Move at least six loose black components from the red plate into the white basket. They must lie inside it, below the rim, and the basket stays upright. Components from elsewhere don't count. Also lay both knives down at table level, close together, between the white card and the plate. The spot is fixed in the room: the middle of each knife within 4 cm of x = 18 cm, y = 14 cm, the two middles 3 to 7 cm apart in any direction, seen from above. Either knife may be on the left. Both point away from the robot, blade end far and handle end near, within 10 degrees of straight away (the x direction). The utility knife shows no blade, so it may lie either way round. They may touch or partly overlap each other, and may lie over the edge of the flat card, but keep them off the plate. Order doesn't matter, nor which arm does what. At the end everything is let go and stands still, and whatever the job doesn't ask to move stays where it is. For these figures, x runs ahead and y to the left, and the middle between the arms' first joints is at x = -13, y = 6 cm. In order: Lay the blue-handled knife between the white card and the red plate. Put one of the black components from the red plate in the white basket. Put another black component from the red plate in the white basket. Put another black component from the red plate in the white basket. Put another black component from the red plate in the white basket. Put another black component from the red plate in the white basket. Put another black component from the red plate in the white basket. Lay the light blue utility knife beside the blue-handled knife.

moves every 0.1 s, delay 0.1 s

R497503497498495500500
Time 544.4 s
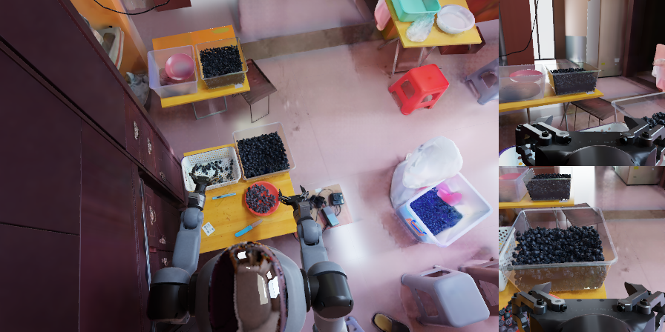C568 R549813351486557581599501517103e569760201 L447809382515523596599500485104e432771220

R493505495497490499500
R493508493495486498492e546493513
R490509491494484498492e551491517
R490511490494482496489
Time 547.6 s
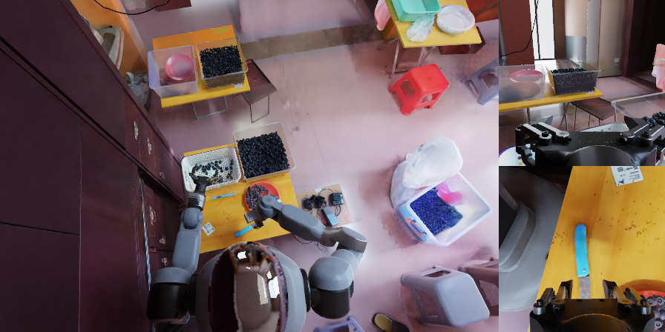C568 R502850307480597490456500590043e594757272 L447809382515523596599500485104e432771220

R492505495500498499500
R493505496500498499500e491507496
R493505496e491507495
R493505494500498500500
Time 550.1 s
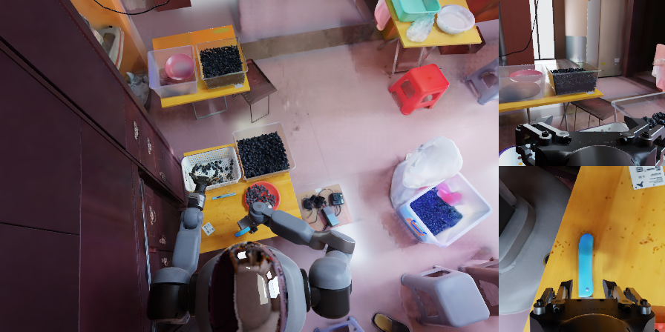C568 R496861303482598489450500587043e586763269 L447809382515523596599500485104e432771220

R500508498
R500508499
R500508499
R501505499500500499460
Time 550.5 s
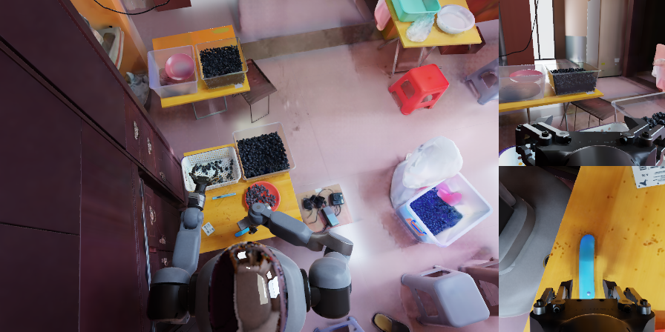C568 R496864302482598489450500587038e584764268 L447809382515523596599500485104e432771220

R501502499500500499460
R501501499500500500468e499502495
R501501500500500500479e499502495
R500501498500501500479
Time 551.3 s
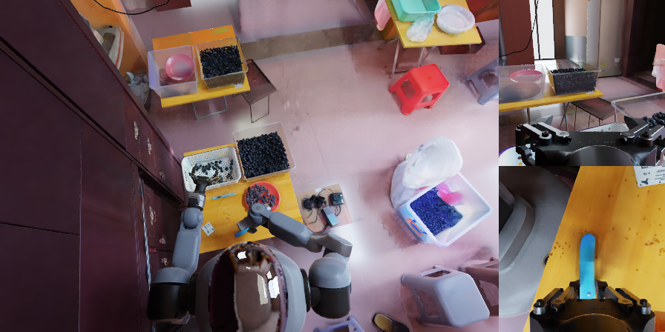C568 R495864302482598490450500587022e584764267 L447809382515523596599500485104e432771220

hold
R502486500
R502472500
R500457507501495501490
R497449512501489501490
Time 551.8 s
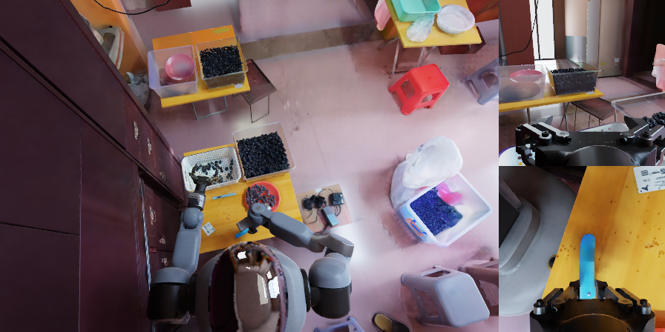C568 R496855301483598488448502585022e585763269 L447809382515523596599500485104e432771220

R494461515502484501490
R491477513502481501490
R491491510501480500490
R489495511501480501490e490485537
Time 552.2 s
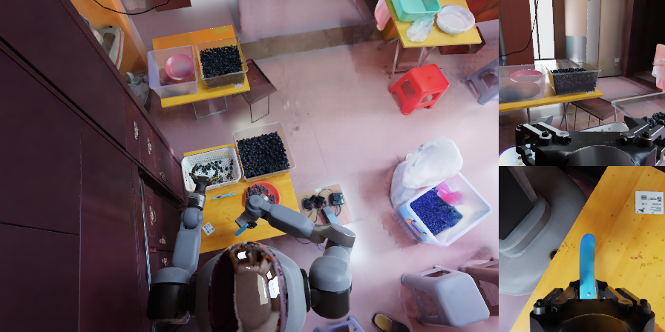C568 R493845305486598485428500569022e585759279 L447809382515523596599500485104e432771220

R490500512501481500490e490483538
R493503515502481500490
R490505512501481500490
R491508511500481500490e482487528
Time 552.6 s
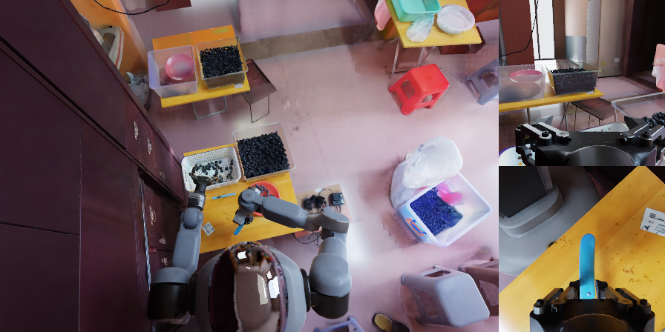C568 R489846309490598481410499544022e579754292 L447809382515523596599500485104e432771220

R490509511500480500490e481484530
R493510514501480500490
R491512512501481500490
R491514511501481500490
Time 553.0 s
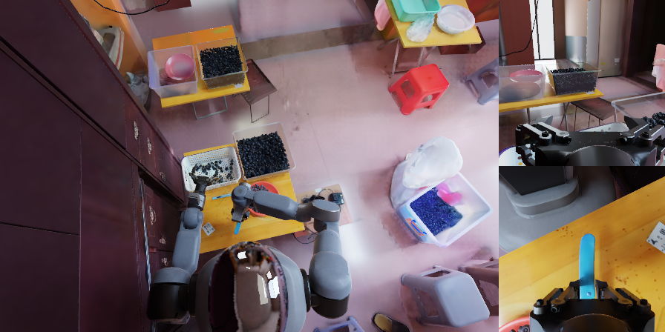C568 R486850313494598480402498520022e572750300 L447809382515523596599500485104e432771220

R493517509501485500490e478491516
R496518508500490500490e483492513
R500516507500493499490
R499513505501494500490
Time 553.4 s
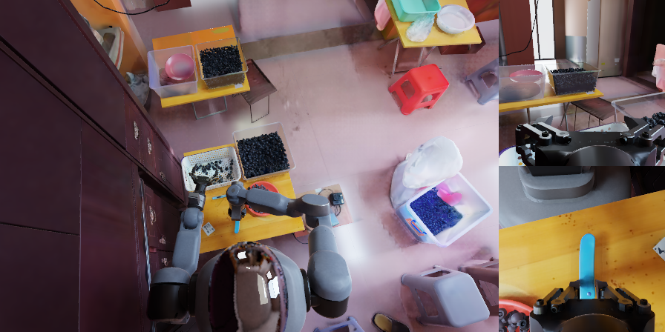C568 R483858315497598479400498501022e564749304 L447809382515523596599500485104e432771220

R498510504501495500490
R499506502
R498505502
R499506501
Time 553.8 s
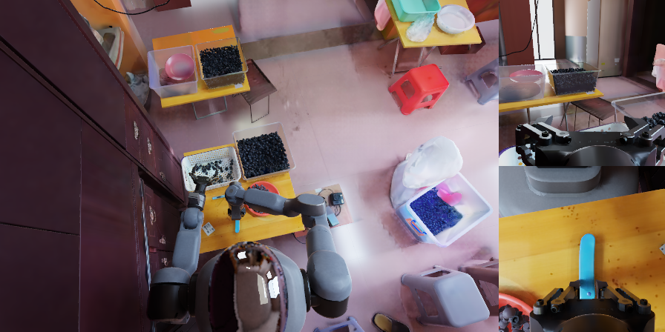C568 R483860316498598480400498498022e561749304 L447809382515523596599500485104e432771220

R499507500
R500505499
R500504500
R499504500
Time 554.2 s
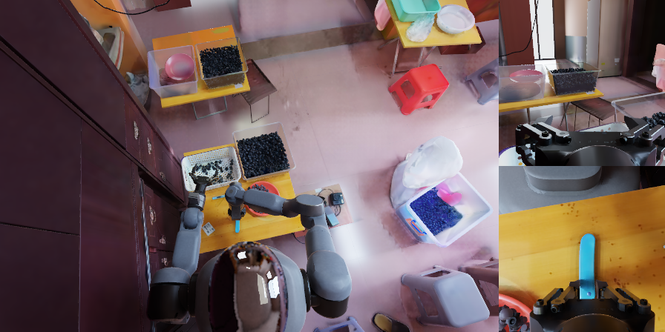C568 R483863316498598480400498498022e560750304 L447809382515523596599500485104e432771220

R499502500500499500514
R499500499500499500513
R498499500500500501511
hold
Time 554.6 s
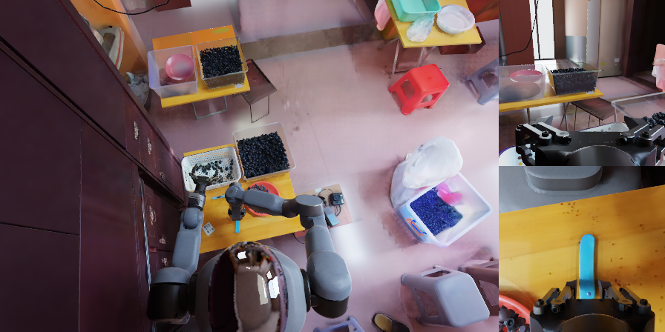C568 R483864316498598479400498498033e560750303 L447809382515523596599500485104e432771220

hold
hold
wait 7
R502486503 L501502499496498500500
R504471506500501500500 L501504499491496499500
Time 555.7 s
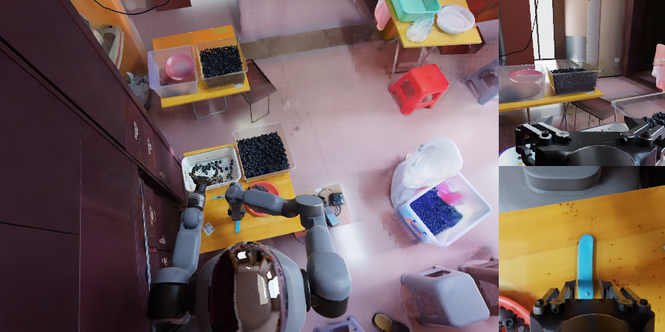C568 R484860316498598479400498498033e564749304 L447810381512528595599500487104e431771221

R514469506499508500500 L504502498488495497500e493499503
R523476501498515501500 L504501498487494496500e490500506
R523487498499512500500 L504497500491496498500
R523489496498512501500 L506497501491495496495
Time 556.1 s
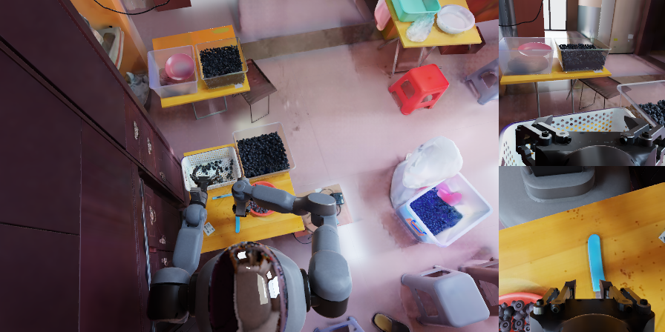C568 R492852318495598479401498513033e574746304 L447812380507542591600495494104e431771222

R525488494497516502500e537490494 L505503498488493494495e503503512
R524493499499512500500e528490497 L504498501493495495500e491501511
R522493499499511500500 L504499500493496495500
R525491498498515501500 L505505497488494492500
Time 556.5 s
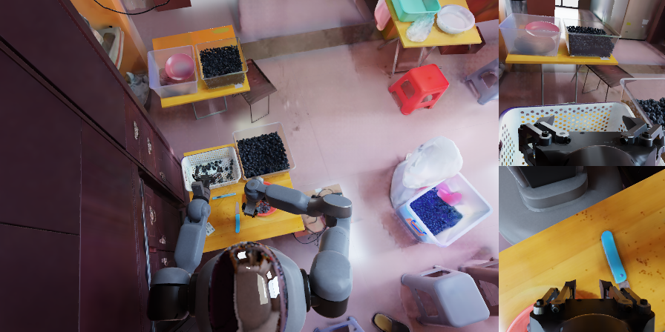C568 R499848317489597478405496531033e586743300 L449815379504555584599487504099e432772226

R525495500498512500500 L504499500492495494500e501502512
R521494499498511501500 L502497501494494493494e497501513
R525492499498516502500 L504504497490493491494
R526496501499512500500 L506500500494495493495
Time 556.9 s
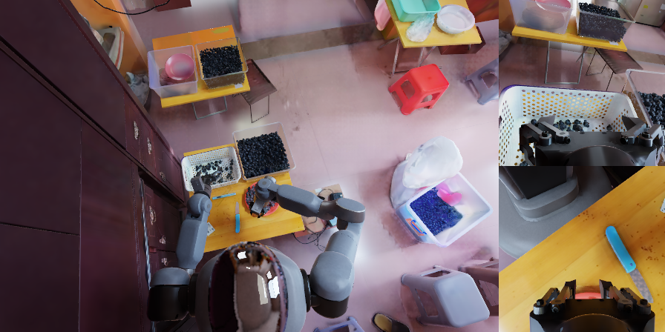C568 R511846318484596478414497551033e596741295 L451817377504566575596477516095e433773230

R522496500498511501500 L504499500495495493495e491500512
R524494501497516503500 L505506495491492490500e479499516
R526498503498512500500 L503501499494495494500
R523498501499511500500 L506502499494496493495
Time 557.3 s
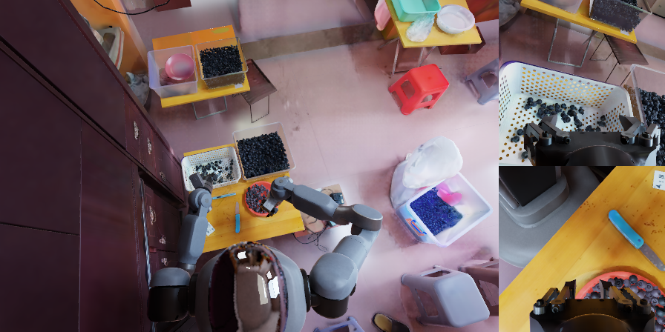C568 R521844319479595479424497565033e607737288 L453817376505572569591468526091e433773235

R525495502498516502500 L507506495492493489500e503501511
R526498503498513501500 L504502499495494492500
R524499504499512501500 L505504497495494492495
R526498505498515502500 L509506494492492488495e505501508
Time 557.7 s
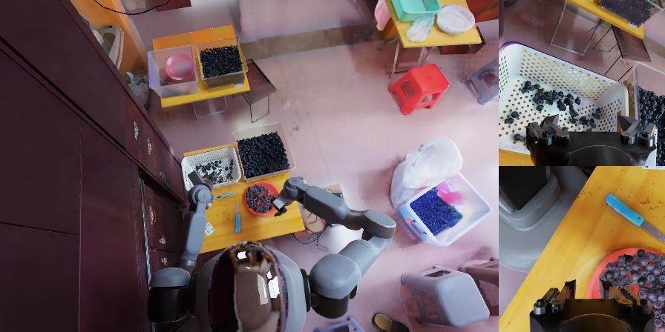C568 R529842320472594482438496578033e614734282 L455819374509577563584460537086e434774238

R527500504498512500500 L507504496494495491500e491499508
R524500505499512501500 L505504496495495493493
R527499505498516503500 L513507492492493489494
R528500504498512501500 L511505495494495492500e496499507
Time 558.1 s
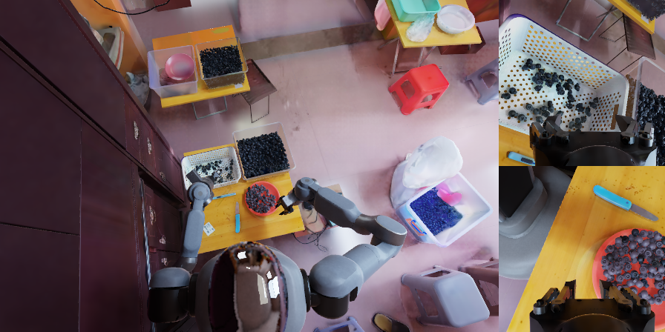C568 R542842323466593487457497590033e621730275 L461822371517582555572452550078e436774241

R526500505499512501500 L510504494493496492492e486498509
R527499506499516502500 L514508488490495490493
R528501504498512500500 L513505493493496492494
R526501504498512501500 L516506491491498494488e493499511
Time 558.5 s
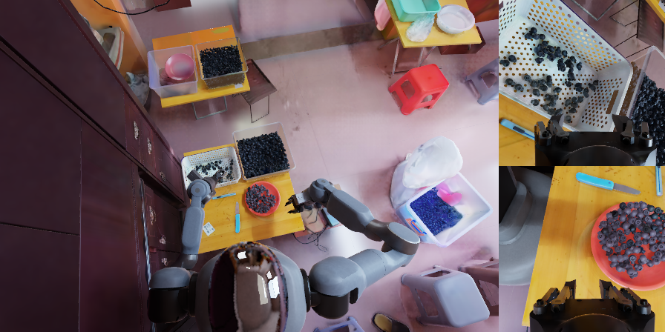C568 R551841325463593491472498596033e625726269 L465824368523585547564450558071e436774244

R528499507499516503500 L523509485487500493489e488498518
R528501504499512501500 L518506489491501496493
R526501504499512501500 L519506488490504499488
R527499506499516503500 L526507483486507499490e491496529
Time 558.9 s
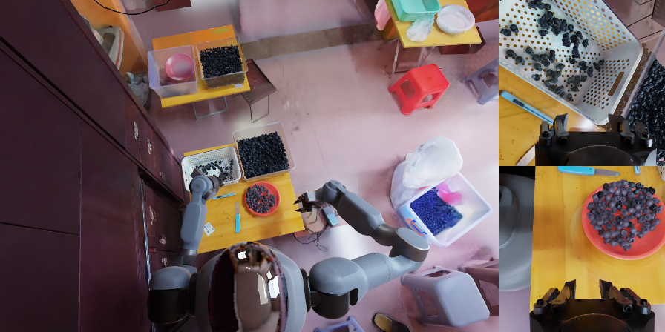C568 R559840328458591498490498599033e629722265 L473827361529590532562457565059e434773249

R528501504499512500500 L521503491490505499493e481494526
R512502500499504500500 L514507490490506503489
R498500499 L524509482487510504490
R499501498 L521505489492508502493e492493525
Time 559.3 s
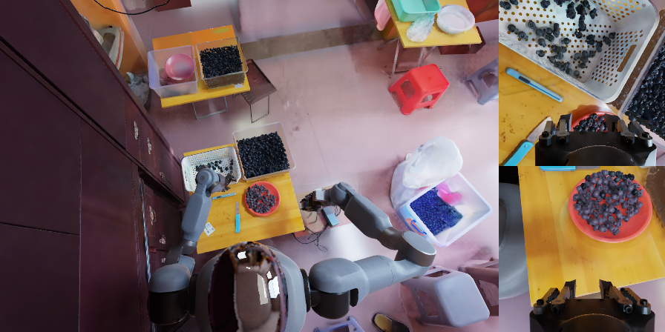C568 R566840330458591502500498600033e630720262 L483829355530595513570469565045e431771260

R498501498 L518506489493507503488e477488528
R499501498 L517511483490509506490
R499501498 L521508486492508505493
R499501499 L514511486494507506488e486484531
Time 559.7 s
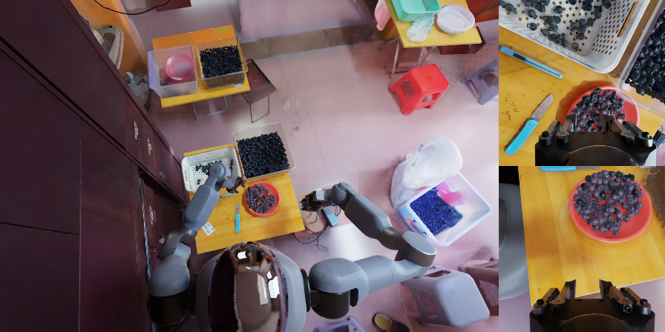C568 R566840329457591501500499600033e630720262 L492832349526596500577479560034e427766272

L518514480493508507489e491483532
L522515479494508508492
L520517480497506509491
L519520478500504509493e508495514
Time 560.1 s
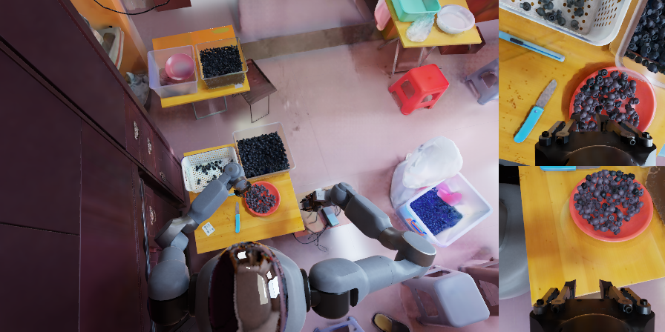C568 R566840329457591501500499600033e630720262 L501839340514599491585493553020e426762282

L516519478501503508495e505495512
L511513485501503506500
L507513490503501505500
L504514492504500504500e498495507
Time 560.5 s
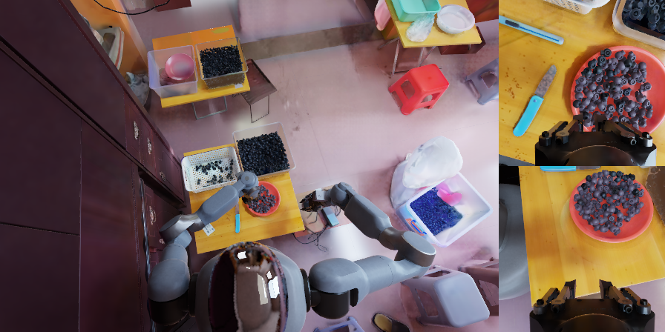C568 R566840329457590501500499600033e630720262 L504844335506600493586498551017e428761285

L505514489502500503500e494492510
L501509496503500503500
L501507498503500502500
L502507495e497494509
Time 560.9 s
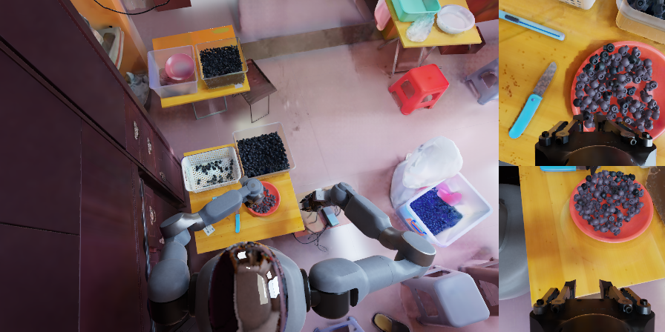C568 R566840329457590501500499600033e630720262 L505848332502600497586500551017e428759287

L504507494501500501500e497491512
L499505500503499503500
L500506497
L502505496e499494509
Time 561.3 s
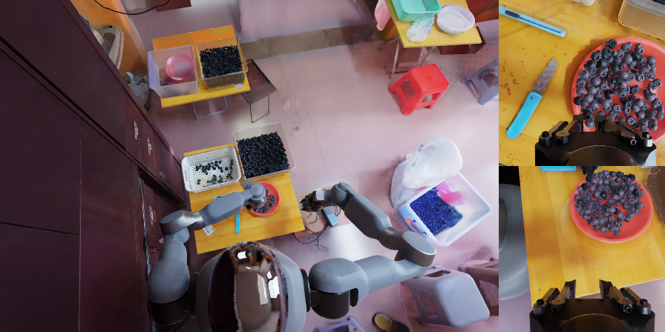C568 R566840329457590501500499600033e630720262 L507851329501600499585500552017e427757290

L501504497e498493509
L497500503
L498500502
hold
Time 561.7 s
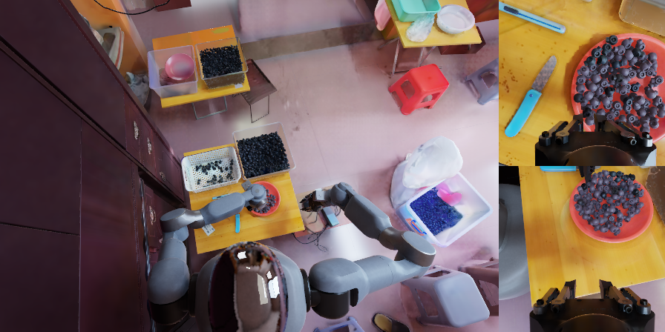C568 R566840329457590501500499600033e630720262 L507852329500600499586500552017e427756291

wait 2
L500506500
L501511499
L501513498
L501513497e502496507
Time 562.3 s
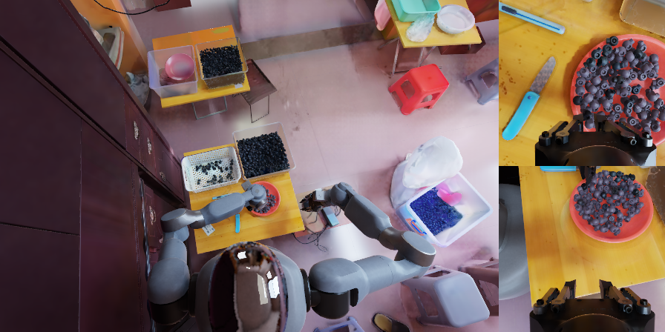C568 R566840329457590501500499600033e630720262 L507855330501600499585500552017e428756292

L500510498e501494509
L498506502
L500503502501500501483
L501501500500500500483
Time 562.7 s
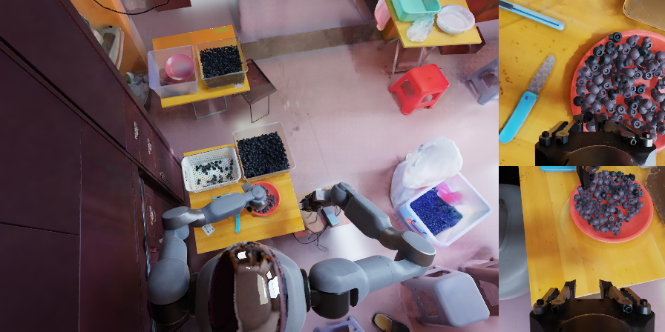C568 R566840329457590501500499600033e630720262 L507858329500600500585500552014e428755293

L501500499500501500487
L500500499500500500487
L500500500500500500487
L500496500
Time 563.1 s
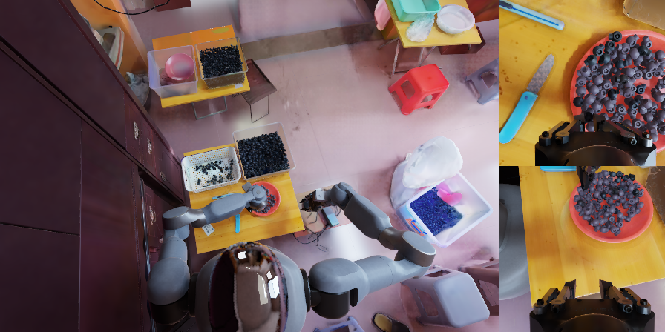C568 R566840329457590501500499600033e630720262 L507858329500600500585500552014e428755293

L499493500
L499486500
L500482501e491487512
L501487501e494489512
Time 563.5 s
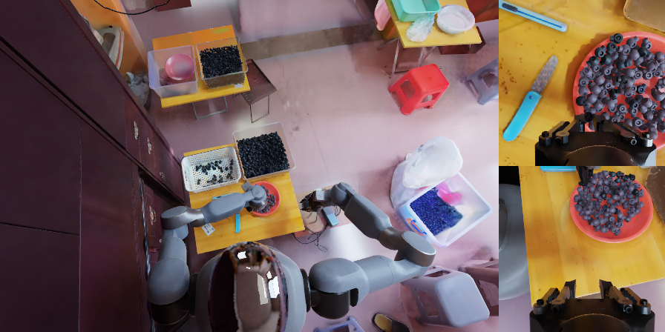C568 R566840329457590501500499600033e630720262 L506853329500600499585500552014e427753295

L500494503
hold
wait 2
L499486498500501500490
L496473496500502501490
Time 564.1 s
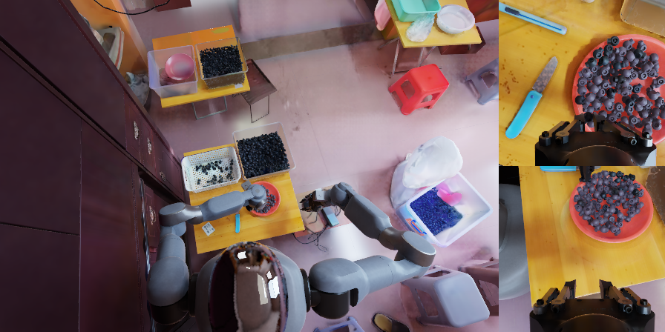C568 R566840329457590501500499600033e630720262 L505851329500600499586501552014e425750298

L492456499499506502490
L489446500499508502490e483470523
L481449516500508502490e480462526
L473457527501508503490
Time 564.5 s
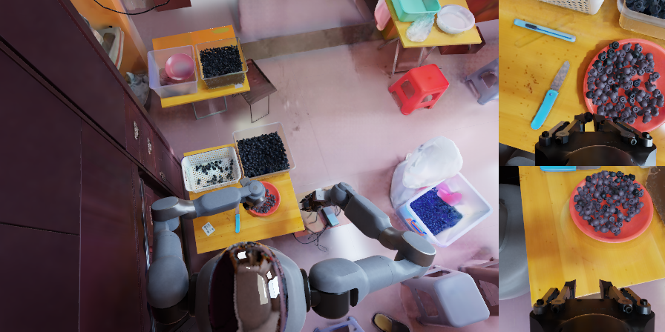C568 R566840329457590501500499600033e630720262 L500832329496600497590505543014e419743303

L472476533501505503490
L478489533501503501490
L479496532501502501490e492476513
L485497522e494476513
